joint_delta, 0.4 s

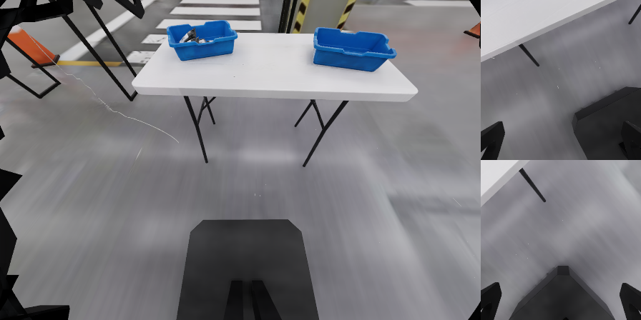R joints -148 66 134 -110 -95 -80 90, 479 -455 250, 23 -23 -95, -70 -72 0, 100. L joints 109 -56 -80 110 98 29 -87, 547 233 271, 38 -19 -90, -46 -89 -1, 99. Torso joints 171. Base. Camera 216 28 331, 50 0 -87, 0 -100 0

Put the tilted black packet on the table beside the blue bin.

R500500500500500500500499 B520501500
